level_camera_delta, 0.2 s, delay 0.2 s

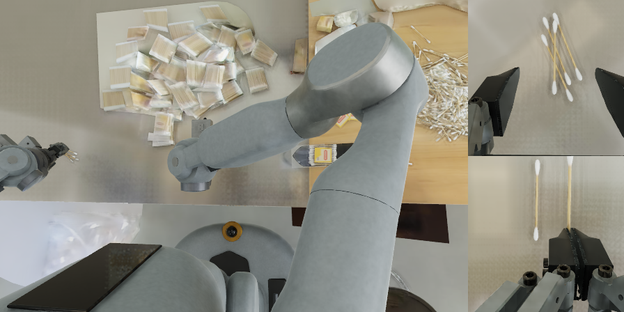R -176 854 194, 0 98 22, 100 0 -3, 4. L -710 847 223, -33 89 31, 69 0 72, 61. Camera 850, -16 96 23, 99 17 0

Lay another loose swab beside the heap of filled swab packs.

R499501498500500500497 L500500500500500500497
